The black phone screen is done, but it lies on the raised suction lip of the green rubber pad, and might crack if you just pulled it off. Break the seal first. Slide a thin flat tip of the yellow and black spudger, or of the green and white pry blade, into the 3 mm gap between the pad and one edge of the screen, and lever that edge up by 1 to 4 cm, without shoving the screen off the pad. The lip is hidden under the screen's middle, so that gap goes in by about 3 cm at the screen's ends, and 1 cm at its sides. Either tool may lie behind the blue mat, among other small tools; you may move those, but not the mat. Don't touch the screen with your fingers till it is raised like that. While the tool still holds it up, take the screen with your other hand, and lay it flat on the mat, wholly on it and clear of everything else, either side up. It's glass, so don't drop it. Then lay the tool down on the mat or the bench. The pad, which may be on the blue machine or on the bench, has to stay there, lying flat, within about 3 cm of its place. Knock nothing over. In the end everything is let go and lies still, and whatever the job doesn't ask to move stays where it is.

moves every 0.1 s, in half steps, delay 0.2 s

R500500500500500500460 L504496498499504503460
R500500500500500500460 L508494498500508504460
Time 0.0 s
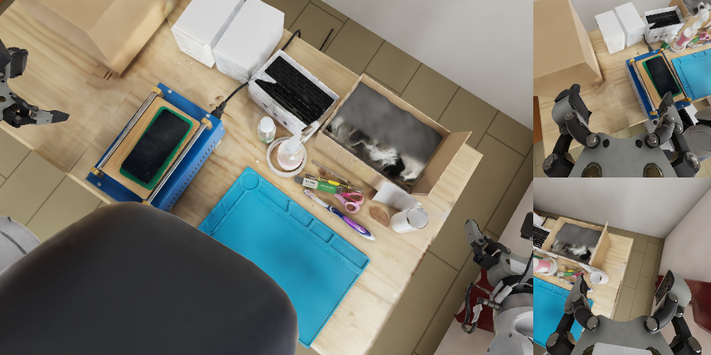C578 R603673266524559577595503468116e557685163 L407668328565558548558501419115e362670232

R500500500500500500460e518476470 L511490496501512506460e460452501
R500500500500500500460e524468460 L511490496500514509460e453438501
R503504496496500497460 L510494493497516511460
R500502500500500500460 L507496496499510507460
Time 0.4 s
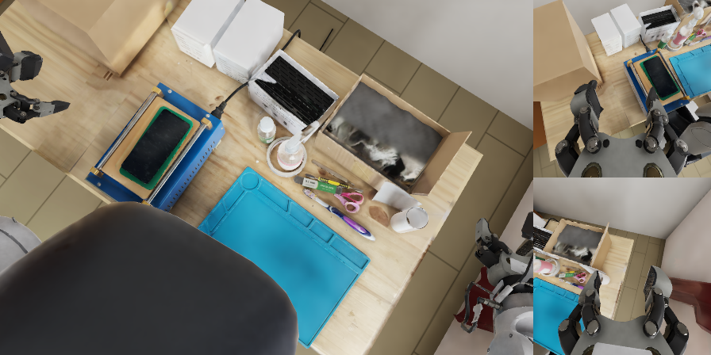C578 R603673266524559577595503468065e559683161 L409666328566560544553504415065e359666232

R498498501501500502472e517474473 L506496499501508506469e476460502
R498498501501500502485e520466466 L508494498501510506482e471452502
R502502499499500498495 L506496494498510508493
L507494496498510505500
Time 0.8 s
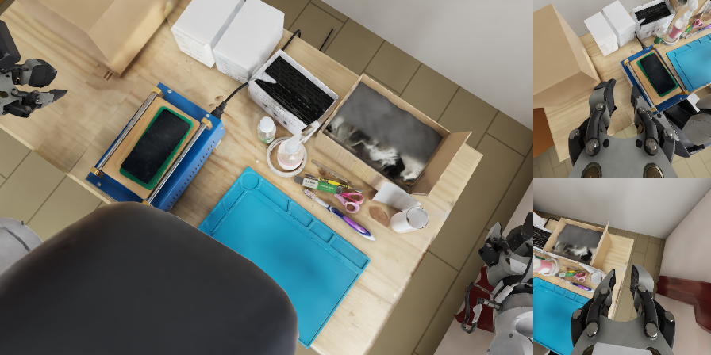C578 R603673266524559577595503468022e560681157 L411665327567563539546506411019e353659234

L508494498500508504500
Re515474478 L504496500
Re516472475 L504496498500506504500e490480503
R501502497 L505496497500508504500e488476507
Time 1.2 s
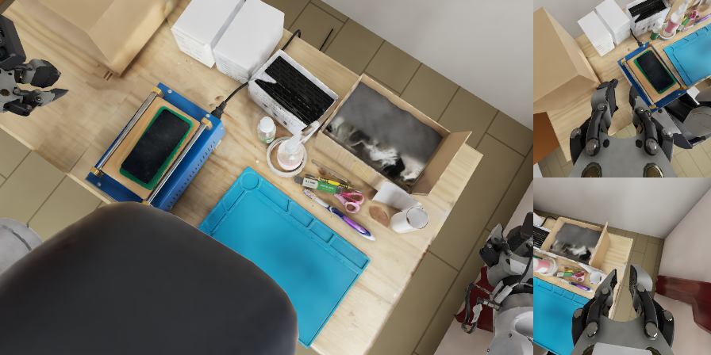C578 R602673266524559577595504468021e562678155 L412664326567565535541507409018e350654236

L505496497500506504500
L505496497499506503500
L506494499500508504500
Re509482488 L506494499500508504500
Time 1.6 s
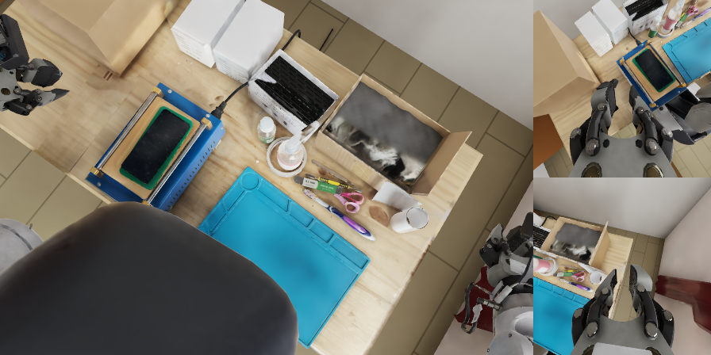C578 R603673266524559577595503468021e563676153 L413663326567567532537508407018e349651237

Re509482488 L506494499500506504500
L504496498
L504496498499504503500
L505496497499506503500
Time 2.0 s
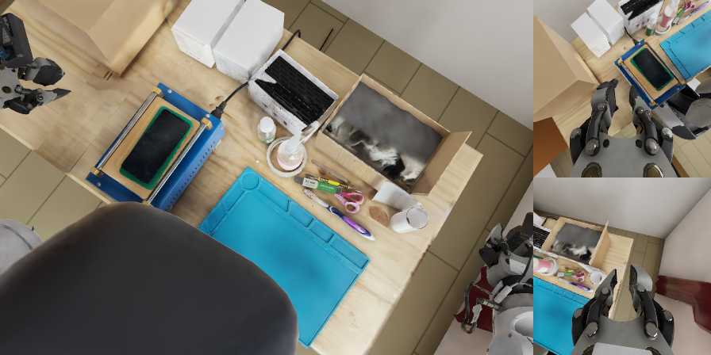C578 R602673266524559577595503468021e564674152 L414662326566569530533509406018e348649240

L506496499500508504500
L503498501
hold
hold
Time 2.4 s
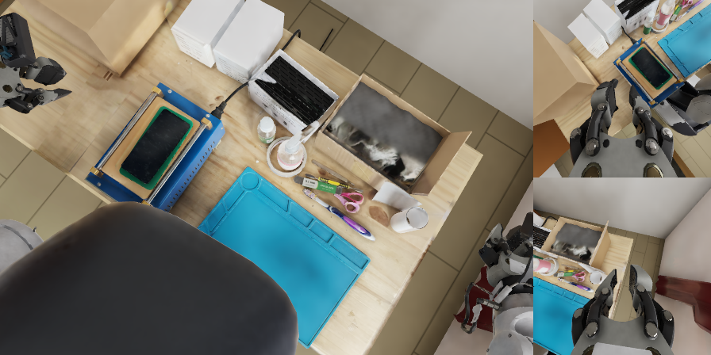C578 R602673266524559577595503468021e564674151 L415661325566570527529510405018e347647241

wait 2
L504498500e499500503
L514494501499504498500e499496510
L531490503498508496500e495490523
L547486506497510495500e495484537
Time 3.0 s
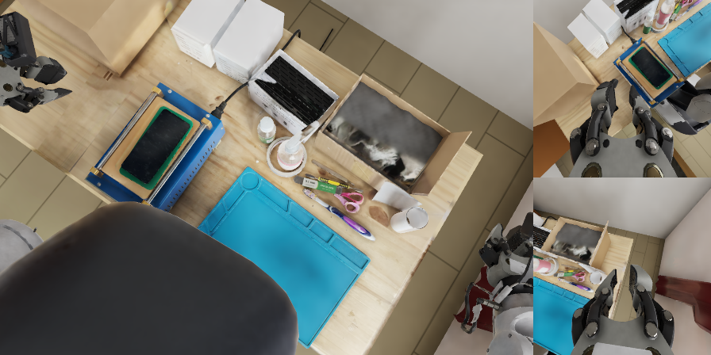C578 R602673266524559577595503468021e564674151 L416661325566570526528509404018e347646243

L562482505496512493500e495480549
L575480505495516491500e497474561
L587478501493518492500e498468572
L597478498492520493500e504460582
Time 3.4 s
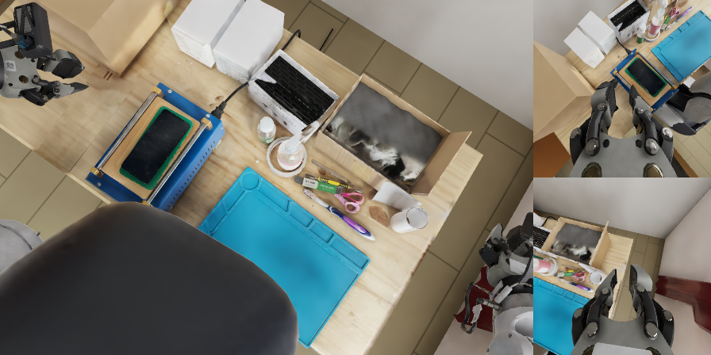C578 R602673266524559577595503468021e564674151 L428657327572567519520506402018e346642253

L605478493490522494500e510454590
L611482487488520495500e518448595
L617484482489520497500e528444597
L620490473487520498500e538438600
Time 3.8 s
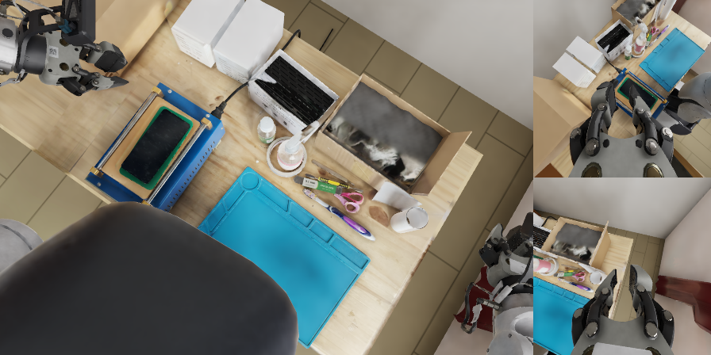C578 R602673266524559577595503468021e564674151 L448653326577564504507498400018e348633270

L622498468487520500500e552432599
L620508462487518505500e564430597
L622518456489516508500e577430592
L617526452490516510500e587426585
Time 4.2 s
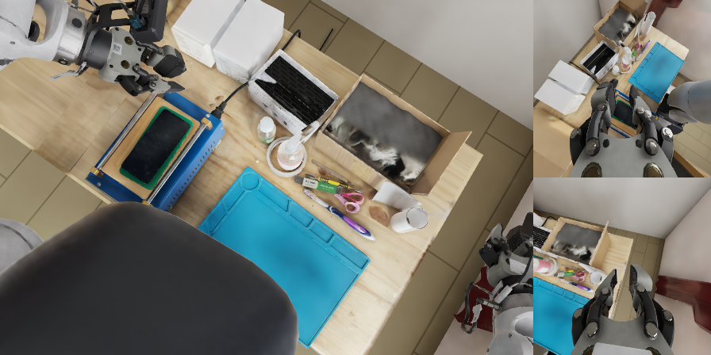C578 R602673266524559577595503468021e564674151 L473651320577563489494489401018e358620288

L610534451493514513500e596422573
L605540450496510514500e606426561
L598552446499508514500e614430550
L589560449504506516500e619436538
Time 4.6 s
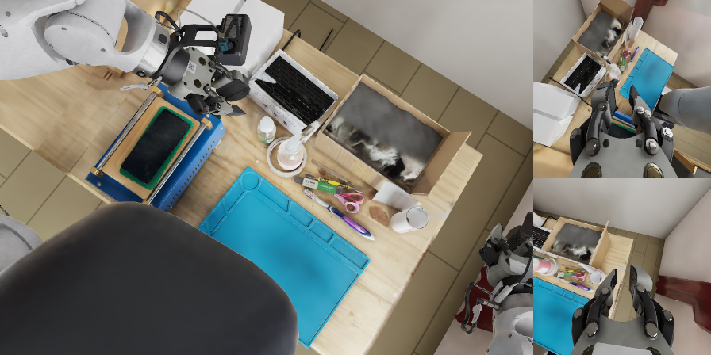C578 R602673266524559577595503468021e564674151 L496657310571567478487482402018e377606303

L579566453507506517500e621440525
L573568454509506516500e624446515
L562572459510504515500e623452504
L552574462515504515500e619458492
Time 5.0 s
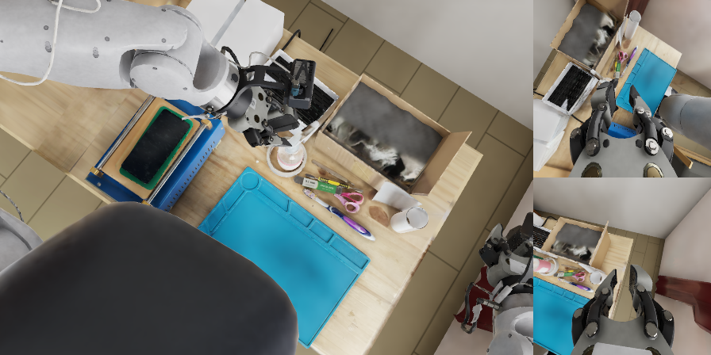C578 R602673266524559577595503468021e564674151 L514669300563575478485484402018e400594309

L545572469518504513500e614464484
L539568472517506511500e607472476
L531564478518506508500e598478472
L526558486520506507500e588484468
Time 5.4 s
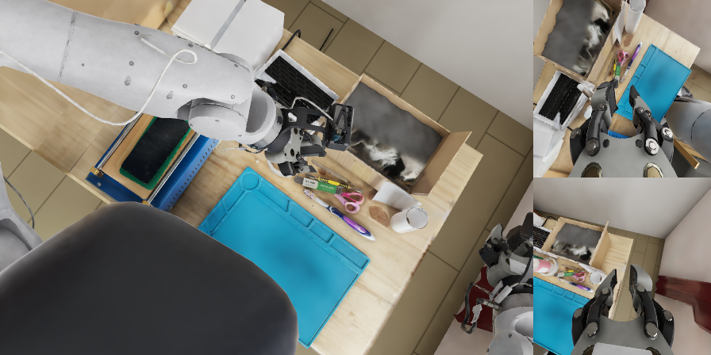C578 R602673266524559577595503468021e564674151 L525684293556582486483495402018e425587306

L521552489518504508500e578488467
L519542492516504505500e567490468
L515536494515506503500e554494470
L510528497513504502500e543496474
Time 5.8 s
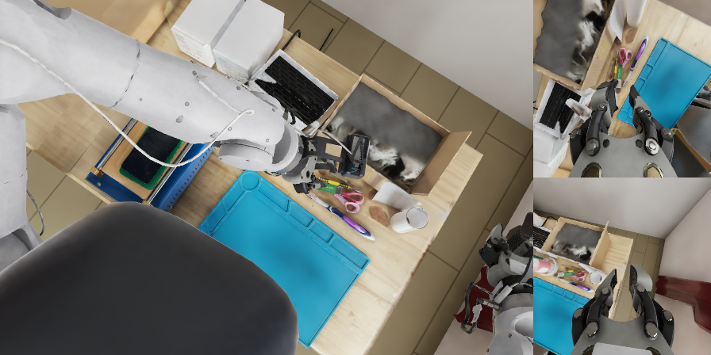C578 R602673266524559577595503468021e564674151 L529694290552585494479505402018e440585301

L506520499510502501500e531496481
L504510503505502502500e517498489
L502504504e506498494
L500500504
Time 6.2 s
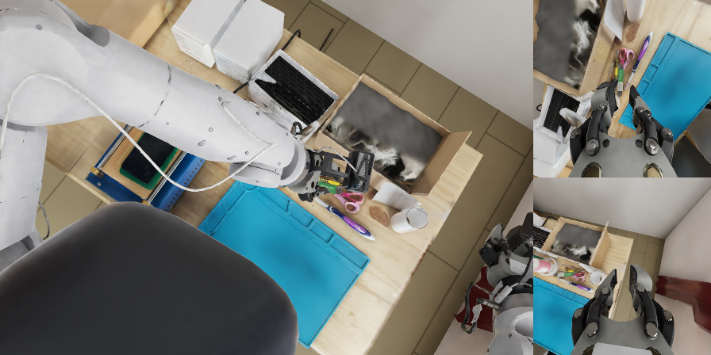C578 R602673266524559577595503468021e564674151 L531698289551586497477510403018e446584298

hold
L499498503
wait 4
L501510506504500503500e509506500
L503538519511500512500e530524500
L507572530518500524500e555550497
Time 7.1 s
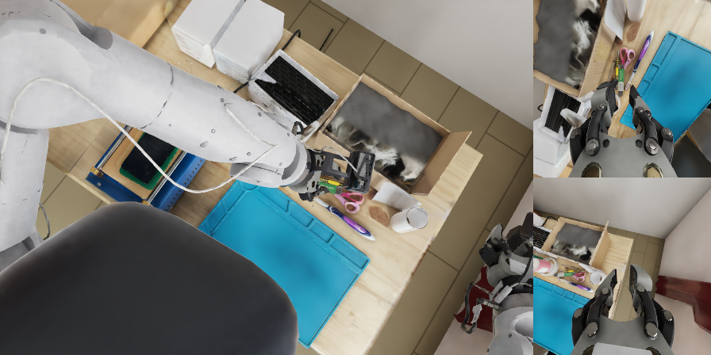C578 R602673266524559577595503468021e564674151 L531698290550586498477511403018e449586297

L514594529522500531500e574572494
L520600521524500532500e581586486
L521596509523500531500e577592479
L520582496521498525500e567586473
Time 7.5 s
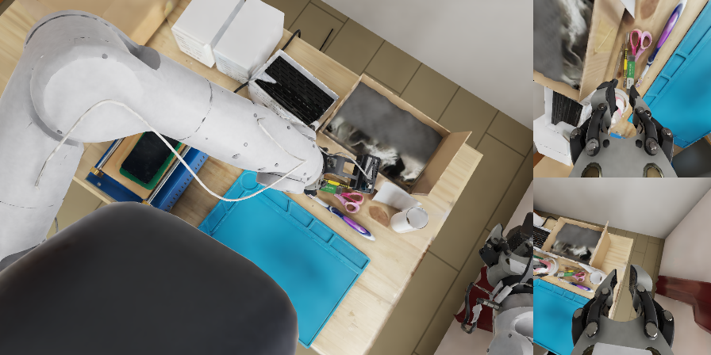C578 R602673266524559577595503468021e564674151 L532714297531594513475522406018e459596295

L517562489515498519500e551572472
L512538484508498511500e531546481
L507516492e511522492
L504504495
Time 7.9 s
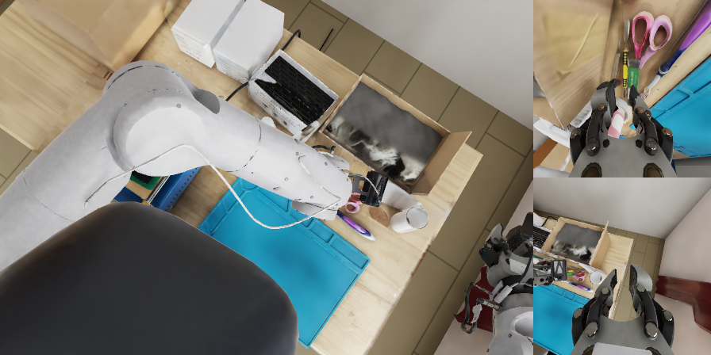C578 R602673266524559577595503468021e564674151 L535727296517595525472529408018e469609291

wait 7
L500502500
L501508502
L502512504
L500512504
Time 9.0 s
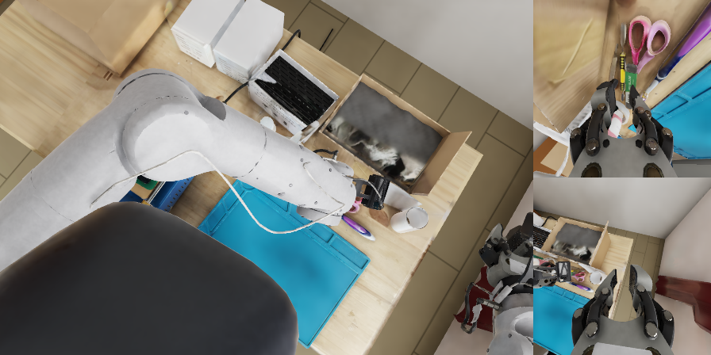C578 R602673266524559577595503468021e564674151 L535728296517595525473529408018e470611290

L500510504e494516510
L499510503e494516510
L499508503
L500506504
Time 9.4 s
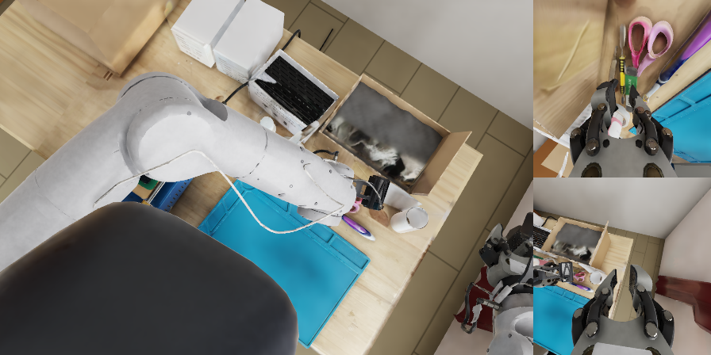C578 R602673266524559577595503468021e564674151 L536730296517595525472529409018e471614291

L499506498
L497504495
L496504493
L495504491
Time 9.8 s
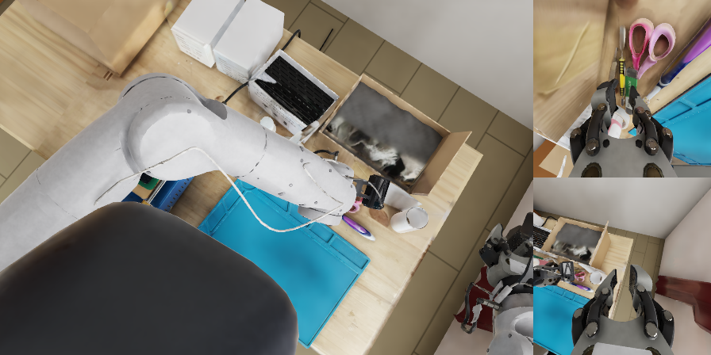C578 R602673266524559577595503468021e564674151 L536730297517595526473529408018e470615291

L496504489e495510507
L495504487e494510510
L495506487
L493506488
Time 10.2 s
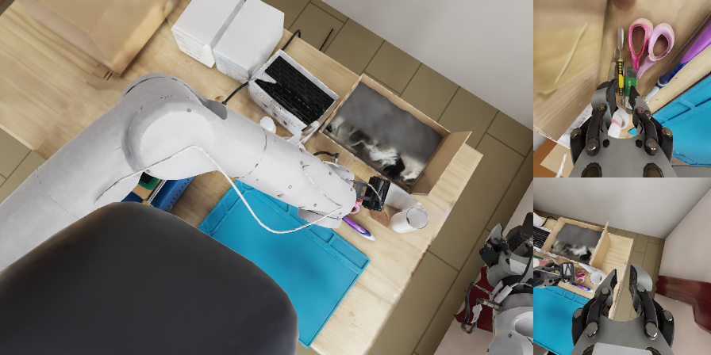C578 R602673266524559577595503468021e564674151 L536730296517595526472530409017e470615292

L494506489
L494504489
L493504488
L494504489
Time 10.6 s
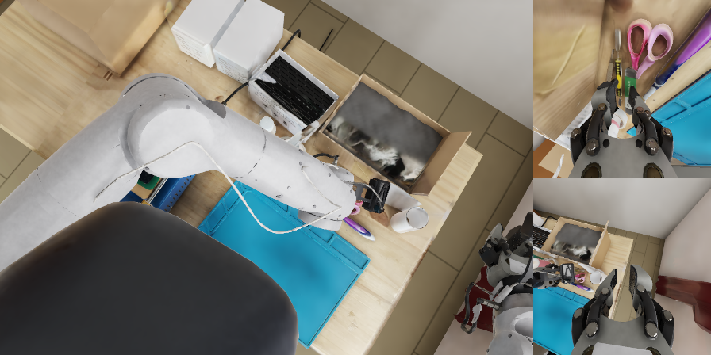C578 R602673266524559577595503468021e564674151 L536730295517595526473530409017e470616292

L493506492
L493504492
L493504492
L500500500500500500500
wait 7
L498500496
L497500495
L498502492
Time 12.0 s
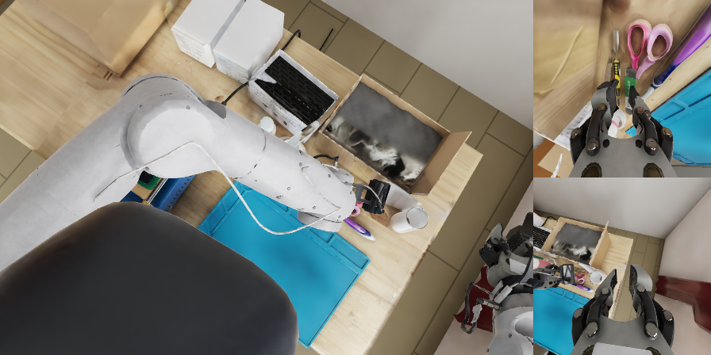C578 R602673266524559577595503468021e564674151 L536730294518595526473530408017e470616292

L497502490
L497496490
L497492490
L504488498492502498500
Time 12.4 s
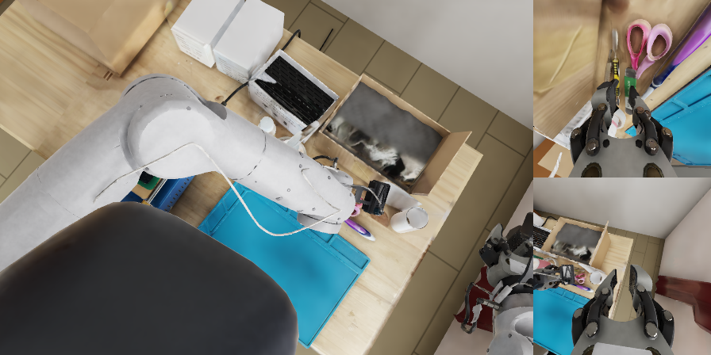C578 R602673266524559577595503468021e564674151 L536730293518595526473530409017e470615292

L510484510486504496500
L509486516491500496500
L507490512
L502496504
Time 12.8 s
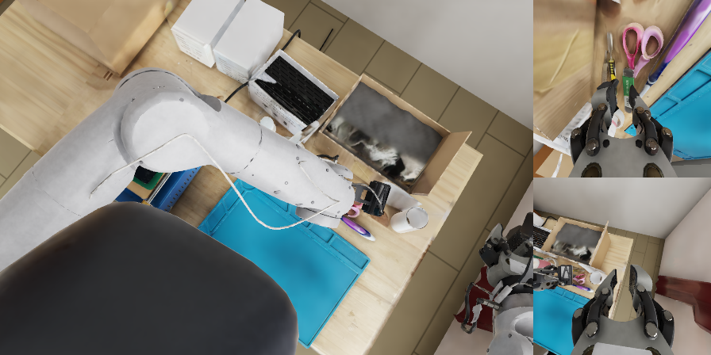C578 R602673266524559577595503468021e564674151 L536728293519596520471525407017e468614294

L500498504
L501496506
L502498504
hold
